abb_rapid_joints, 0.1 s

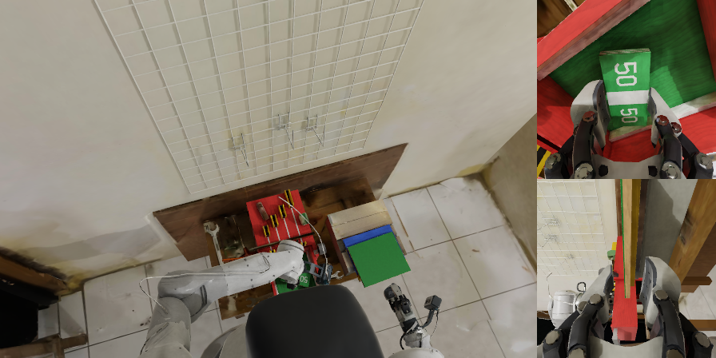R joints -112 -72 111 -47 36 -52 64, 272 -366 94, 94 33 0, 0 -1 -100, 29. L joints 49 -84 -7 -74 59 -35 -61, 302 -42 105, -3 -16 -99, -97 26 -2, 44. Camera 54 43 1481, 41 1 -91, 0 -100 -1
T_ROB_R: MoveAbsJ [-111.9,-71.8,111.3,-47.4,35.6,-52.3,64.0], vmax, fine, tool0;
T_ROB_R: g_MoveTo 29.2;
T_ROB_L: MoveAbsJ [49.3,-83.6,-6.5,-74.2,58.7,-35.4,-61.3], vmax, fine, tool0;
T_ROB_L: g_MoveTo 44.3;

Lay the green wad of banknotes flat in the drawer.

T_ROB_R: MoveAbsJ [-111.4,-72.9,113.7,-47.5,34.0,-51.5,65.6], vmax, fine, tool0;
T_ROB_R: g_MoveTo 27.9;
T_ROB_L: MoveAbsJ [49.3,-84.5,-6.0,-72.2,59.4,-35.8,-59.9], vmax, fine, tool0;
T_ROB_L: g_MoveTo 0.0;
